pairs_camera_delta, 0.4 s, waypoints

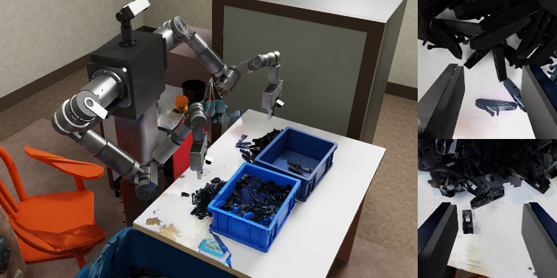R -36 143 1879, 3 84 55, -16 55 -82, 32. L 297 -114 2201, 1 83 56, -46 50 -73, 28. Camera 1332, 0 -83 -56

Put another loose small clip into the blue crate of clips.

R: position x=-59 y=+45 z=+81 rotation rx=+1.2 ry=+4.6 rz=+6.1 grip=-1 | L: position x=+0 y=+0 z=+0 rotation rx=+0.1 ry=+0.0 rz=+0.0 grip=+1
